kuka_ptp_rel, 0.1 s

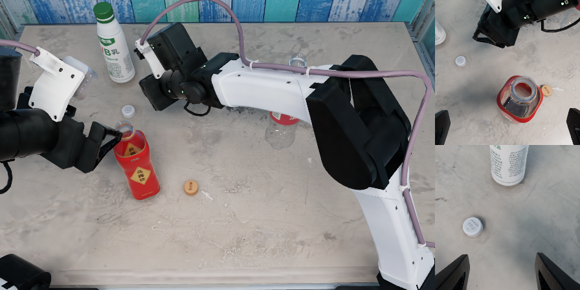R joints 47 126 98 -12 4 3, 422 128 117, 57 50 -65, 66 -75 0, 50. L joints -25 47 56 -53 5 6, 217 188 258, 62 -40 -67, -53 -85 1, 90. Camera -114 0 700, 55 0 -83, 0 -100 0

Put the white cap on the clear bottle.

R: PTP_REL {A1 0.19, A2 3.29, A3 4.68, A4 -1.44, A5 -0.27, A6 -0.36}
R: GRIP(49.0)
L: PTP_REL {A1 -1.44, A2 -0.71, A3 -1.46, A4 0.65, A5 -0.76, A6 -0.66}
L: GRIP(90.6)
